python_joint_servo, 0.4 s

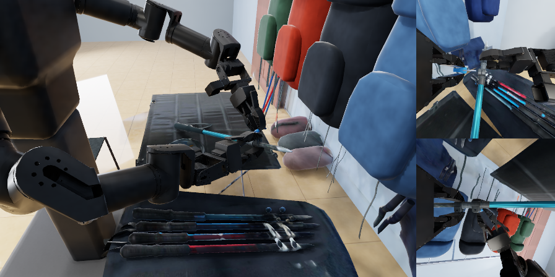R joints -32 -33 65 -80 63 20 -15, 586 -58 202, 85 53 -2, -16 30 94, 29. L joints -71 26 -88 -48 -20 -36 -18, 609 28 199, 34 -69 -64, -38 52 -77, 18. Camera 384 -659 627, 7 83 -56, 100 -8 0
right.servo_j([-0.553, -0.572, 1.138, -1.393, 1.093, 0.344, -0.269])
right.gripper.move(0.029)
left.servo_j([-1.244, 0.454, -1.530, -0.833, -0.348, -0.620, -0.319])
left.gripper.move(0.018)

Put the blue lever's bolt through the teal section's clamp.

right.gripper.move(0.000)
left.servo_j([-1.244, 0.424, -1.539, -0.786, -0.357, -0.639, -0.310])
left.gripper.move(0.000)
